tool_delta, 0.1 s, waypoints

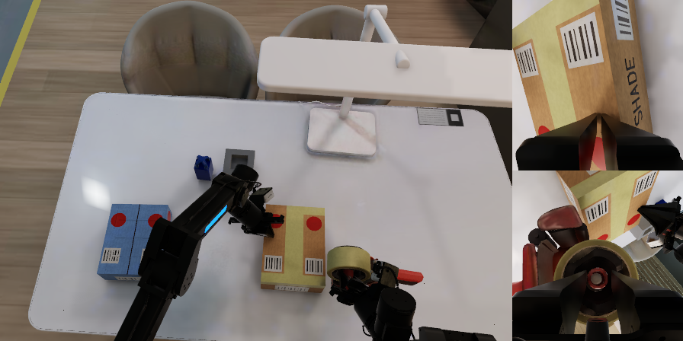R 203 913 231, -23 59 78, -84 -53 15, 23. L 32 1014 371, 55 81 -20, -77 58 24, 0. Camera 1104, -1 87 49, 100 1 0

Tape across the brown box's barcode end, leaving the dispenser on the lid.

R482506479495503498477 L500500500499500499500
